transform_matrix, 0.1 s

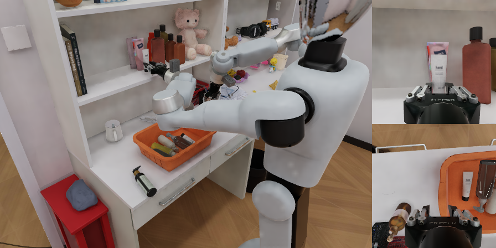R 522 -243 175, 29 -4 -96, 15 99 1, 43. L 815 -103 402, 98 -17 8, -17 -99 -1, 31. Camera -159 778 835, 54 -66 -53, -78 -63 0
right matrix: -0.946 0.151 0.285 0.522 0.146 0.989 -0.038 -0.243 -0.288 0.006 -0.958 0.175; gripper: 0.043
left matrix: -0.078 -0.169 0.983 0.815 0.000 -0.986 -0.170 -0.103 0.997 -0.013 0.077 0.402; gripper: 0.031

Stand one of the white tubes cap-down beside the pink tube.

right matrix: -0.947 0.151 0.285 0.521 0.146 0.989 -0.039 -0.243 -0.288 0.004 -0.958 0.175; gripper: 0.042
left matrix: -0.081 -0.166 0.983 0.820 0.003 -0.986 -0.166 -0.103 0.997 -0.010 0.080 0.401; gripper: 0.008
